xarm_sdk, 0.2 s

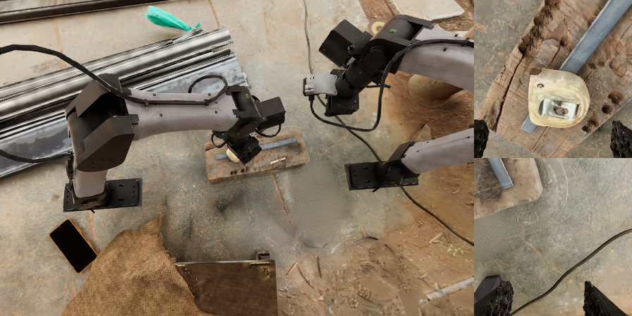R 186 -235 244, 1 1 -100, 98 -18 1, 51. L 110 26 162, -1 1 -100, -78 -63 0, 85. Camera -88 65 828, 24 -6 -97, -8 -100 4
right.set_servo_cartesian([185.9, -235.5, 244.1, 179.6, -0.5, 79.7])
right.set_gripper_position(457)
left.set_servo_cartesian([110.2, 26.5, 161.6, -179.8, 0.8, -51.0])
left.set_gripper_position(773)

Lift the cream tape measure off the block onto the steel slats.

right.set_servo_cartesian([182.2, -237.7, 244.2, 180.4, 0.4, 79.9])
right.set_gripper_position(450)
left.set_servo_cartesian([108.8, 27.3, 154.5, -179.7, 1.0, -50.6])
